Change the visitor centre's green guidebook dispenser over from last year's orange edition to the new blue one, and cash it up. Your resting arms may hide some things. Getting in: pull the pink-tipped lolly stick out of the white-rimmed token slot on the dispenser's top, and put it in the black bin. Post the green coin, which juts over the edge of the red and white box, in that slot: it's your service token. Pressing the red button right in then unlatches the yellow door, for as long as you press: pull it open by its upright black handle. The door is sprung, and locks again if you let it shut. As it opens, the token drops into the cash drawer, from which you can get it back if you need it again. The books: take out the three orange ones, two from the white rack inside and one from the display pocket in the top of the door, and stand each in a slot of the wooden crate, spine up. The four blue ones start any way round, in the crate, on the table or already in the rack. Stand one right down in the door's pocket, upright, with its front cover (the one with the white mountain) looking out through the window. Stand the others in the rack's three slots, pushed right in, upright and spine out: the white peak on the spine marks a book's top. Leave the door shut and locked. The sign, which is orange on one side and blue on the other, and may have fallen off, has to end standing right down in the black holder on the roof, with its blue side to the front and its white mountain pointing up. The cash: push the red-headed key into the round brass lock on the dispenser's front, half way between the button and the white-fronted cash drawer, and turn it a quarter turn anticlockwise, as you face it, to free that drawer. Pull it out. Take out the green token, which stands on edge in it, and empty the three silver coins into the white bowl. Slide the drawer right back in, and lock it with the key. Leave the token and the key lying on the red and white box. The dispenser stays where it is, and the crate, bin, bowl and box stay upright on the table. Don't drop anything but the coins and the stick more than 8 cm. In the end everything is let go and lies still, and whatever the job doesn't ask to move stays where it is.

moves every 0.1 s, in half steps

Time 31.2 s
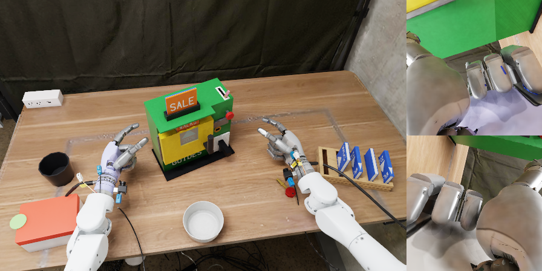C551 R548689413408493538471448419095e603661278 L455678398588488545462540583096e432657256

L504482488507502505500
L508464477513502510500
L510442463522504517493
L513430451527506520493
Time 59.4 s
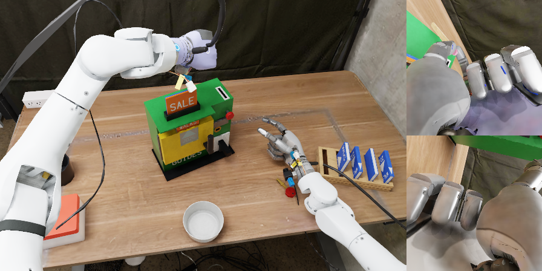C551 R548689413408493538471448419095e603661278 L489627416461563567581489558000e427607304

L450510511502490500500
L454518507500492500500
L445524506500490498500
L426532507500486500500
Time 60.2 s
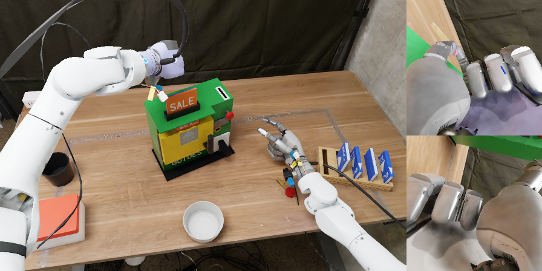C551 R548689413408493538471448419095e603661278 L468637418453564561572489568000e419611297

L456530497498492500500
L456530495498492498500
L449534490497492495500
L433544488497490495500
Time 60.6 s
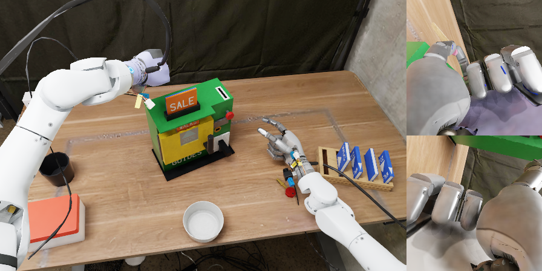C551 R548689413408493538471448419095e603661278 L458643416450565557568489572000e416613293

L455530491496492497500
L453528489496492497500
L447526486497490493500
L430534481495488493500
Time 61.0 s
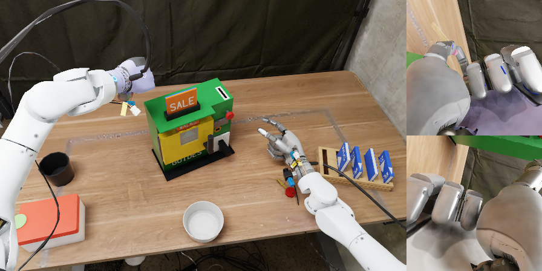C551 R548689413408493538471448419095e603661278 L447648414449568552563489576000e413615288

L453526487497492495500
L451522487497492495500
L444522482497490493500
L428528479495486493500
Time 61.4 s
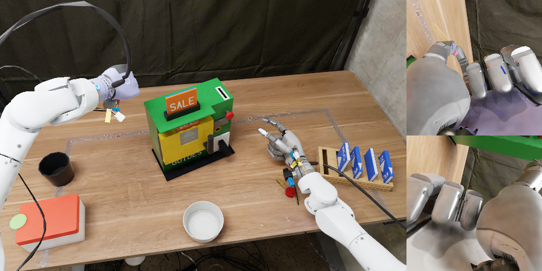C551 R548689413408493538471448419095e603661278 L437653410449572547558488581000e409615283

L452522485497490495500
L454520483497492495500
L444520480497490491500
L427522475497488493500
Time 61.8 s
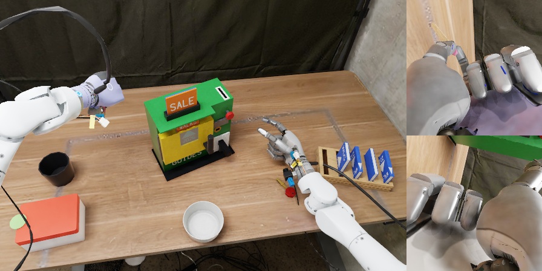C551 R548689413408493538471448419095e603661278 L426657406449575542552488584000e406615278

L448518482497492495500
L452516481497490495500
L445518476497490493500
L429522471497488493500
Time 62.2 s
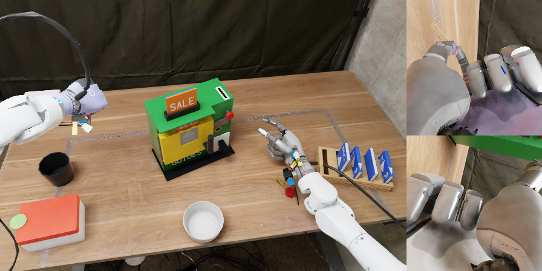C551 R548689413408493538471448419095e603661278 L416660402449578538546488588000e404614273

L448516480497490495500
L451516478497490495500
L445516476497488493500
L428520469497486493500
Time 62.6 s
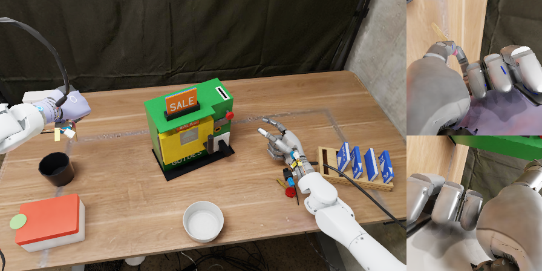C551 R548689413408493538471448419095e603661278 L405663397450580532540488591000e402613268

L451514478499490496500
L455514477499492496500
L457514477499492494500
L449514476497490495500
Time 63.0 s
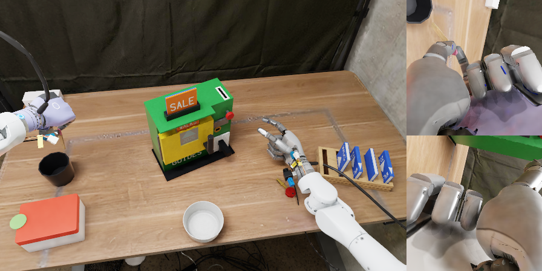C551 R548689413408493538471448419095e603661278 L396665393451583528534488593000e400612264

L460512482498492498500
L472508486498494498500
L478508487498494498500
L479506489
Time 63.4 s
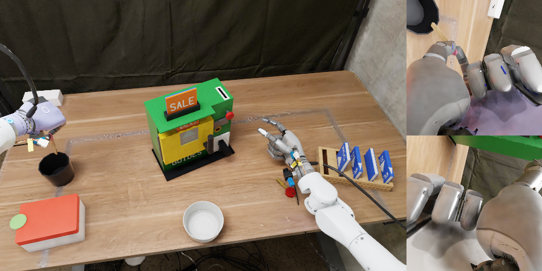C551 R548689413408493538471448419095e603661278 L391666390451584525530489595000e399611263

L481506491500496498500
L485504494
L485504494500496498500
L485504494e502512498
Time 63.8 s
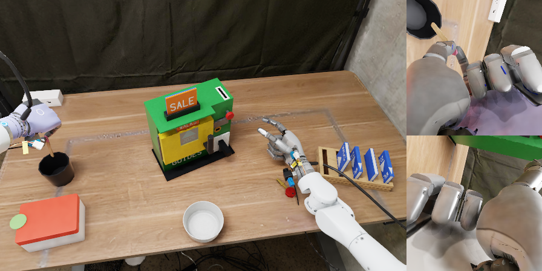C551 R548689413408493538471448419095e603661278 L388667388452584525528488595000e399611261

L485504494498496500500e504514499
L494506497
L500504500
hold
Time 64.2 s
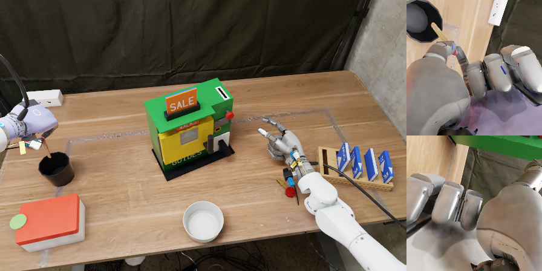C551 R548689413408493538471448419095e603661278 L386667388452584523527489596000e399613261

hold
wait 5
L500522500
L500544500
L500558498
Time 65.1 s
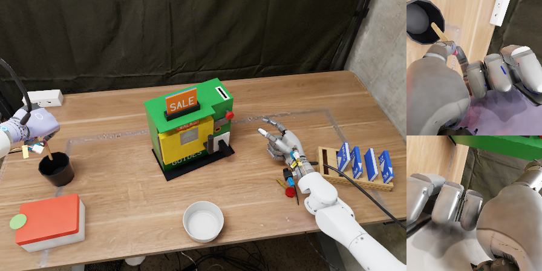C551 R548689413408493538471448419095e603661278 L386672388452584524527488596000e400614262

L501554496
L500540498
L500522498500500500528
L500508500500500498528
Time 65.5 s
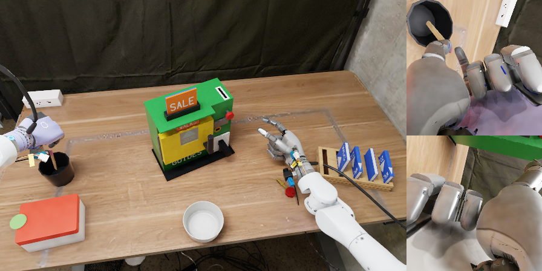C551 R548689413408493538471448419095e603661278 L386678388452584523527489596016e401617262

L500502500500500500516
hold
hold
hold
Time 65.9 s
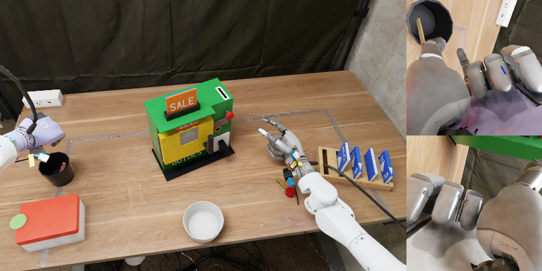C551 R548689413408493538471448419095e603661278 L387679388452585524527489596025e401617262

hold
L505476497
L511452494
L509458497
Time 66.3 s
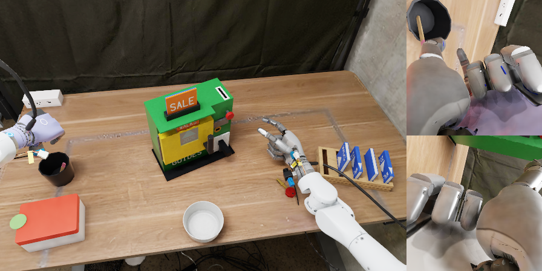C551 R548689413408493538471448419095e603661278 L388674387452584523527489596025e400615260

L502482500
hold
hold
L499486494499490492500
L495472491496480483500
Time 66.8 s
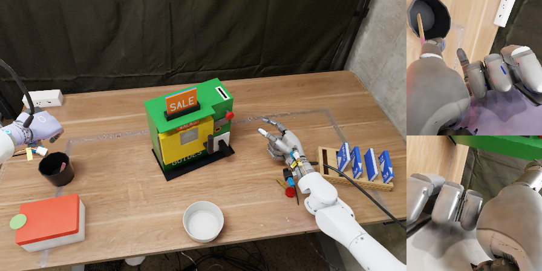C551 R548689413408493538471448419095e603661278 L388672386454587520522489597025e400615260

L485476492497474479500
L477488492497472477500
L472504488493470477500
L473510488494468475500
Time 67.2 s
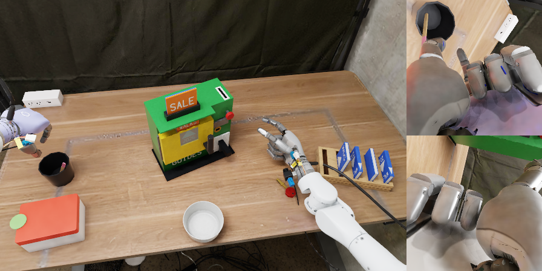C551 R548689413408493538471448419095e603661278 L384670384466594508500491600025e400615259

L475512488496468475500e508524501
L474514486493470477500e508524501
L474514486494470475500
L470512485494470475500
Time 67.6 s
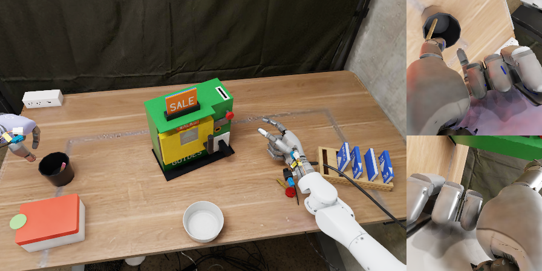C551 R548689413408493538471448419095e603661278 L378673381481598498477498597025e401619259

L470514481494468475500
L473516480494468475500
L473516480494470475500
L473516478491470476500
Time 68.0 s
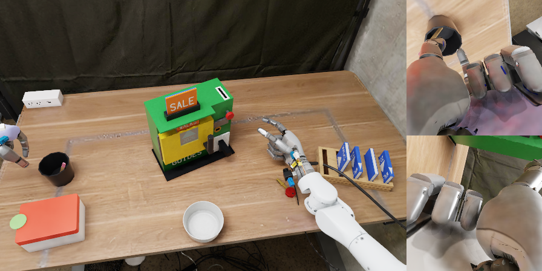C551 R548689413408493538471448419095e603661278 L373676376500599490457509590025e402621259

L473514478491470476500
L475514478494470475500
L473514476494468475500
L474514474494468475500
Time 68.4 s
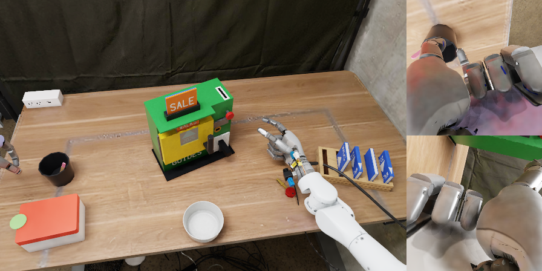C551 R548689413408493538471448419095e603661278 L368679372517598487443521580025e402622260

L476514472494470475500
L476514470492470474500
L476512470492470474500
L478510472494470475500
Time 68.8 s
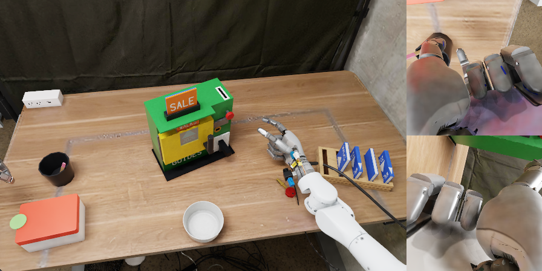C551 R548689413408493538471448419095e603661278 L363683365540591487432539563025e403623260

L478508472495468477500
L480508471493468477500
L483510467494470475500
L483510467494470475500
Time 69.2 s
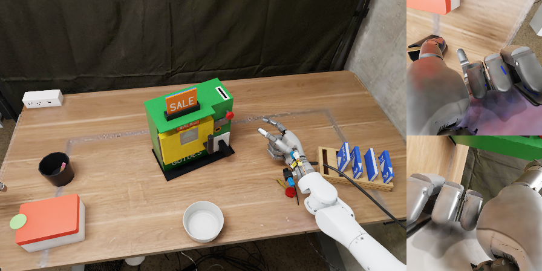C551 R548689413408493538471448419095e603661278 L359685358557582493428553545025e403623260

L481510467494468475500
L485510467494468475500
L487508468494470475500
L487508468494470475500
